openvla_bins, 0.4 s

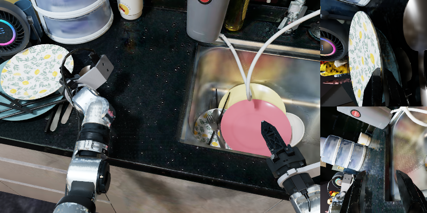R 221 49 570, -21 -74 64, 47 50 73, 41. L -256 -71 737, -57 -34 75, 44 65 62, 4. Camera 618, 0 -56 -83

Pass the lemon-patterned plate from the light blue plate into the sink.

128 128 128 129 129 128 136 129 128 127 128 128 128 0
